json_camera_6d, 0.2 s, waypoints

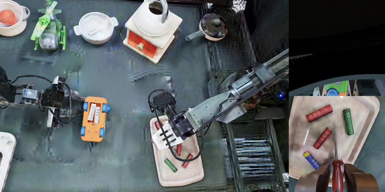R 75 137 689, -21 39 90, -84 39 -37, 15. L -188 34 709, 83 17 53, 7 -98 20, 22. Camera 713, 17 -34 -92
{"right": {"position": [0.075, 0.137, 0.689], "rotation": [0.495, 0.834, -0.244, -0.843, 0.393, -0.368], "gripper": 0.015}, "left": {"position": [-0.188, 0.034, 0.709], "rotation": [-0.556, 0.128, 0.821, 0.075, -0.976, 0.202], "gripper": 0.022}}

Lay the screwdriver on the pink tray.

{"right": {"position": [0.072, 0.141, 0.698], "rotation": [0.462, 0.853, -0.241, -0.870, 0.383, -0.310], "gripper": 0.000}, "left": {"position": [-0.188, 0.034, 0.709], "rotation": [-0.556, 0.127, 0.821, 0.075, -0.976, 0.202], "gripper": 0.000}}
